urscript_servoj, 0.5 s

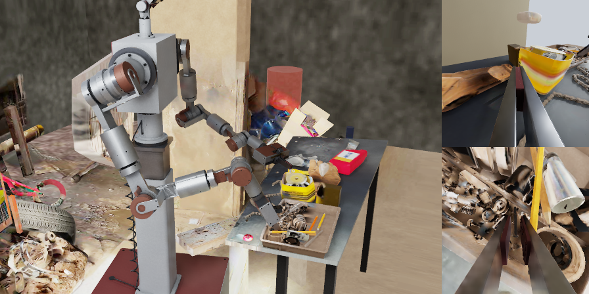R joints 116 -84 -101 -83 14 78 -11, 538 -249 29, 46 13 -88, 36 -93 5, 11. L joints -88 -68 132 -91 6 -3 -21, 564 204 97, 73 -65 -21, -67 -75 0, 0. Torso joints 112. Base. Camera 574 -1790 908, -15 93 -34, 99 16 0
servoj([2.0216, -1.4581, -1.7614, -1.4440, 0.2391, 1.3665, -0.1970]) # right
rq_move(221) # right
servoj([-1.5347, -1.1954, 2.3065, -1.5921, 0.1111, -0.0461, -0.3667]) # left
rq_move(255) # left
set_torso([0.112])
set_base([0.000, 0.000, 0.0000])

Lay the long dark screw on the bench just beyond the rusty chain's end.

servoj([2.0124, -1.4514, -1.7593, -1.4257, 0.2580, 1.3367, -0.2119]) # right
rq_move(226) # right
set_base([0.000, 0.000, 0.0004])
